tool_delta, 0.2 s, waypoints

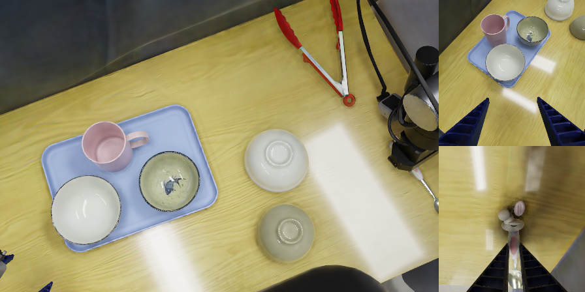R 381 1000 221, 9 99 -14, 84 0 54, 17. L -289 810 13, 35 77 54, 84 0 -54, 73. Camera 1014, 0 97 25, 100 0 0

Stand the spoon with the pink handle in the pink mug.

R502492465500499501483 L500500500500500500501
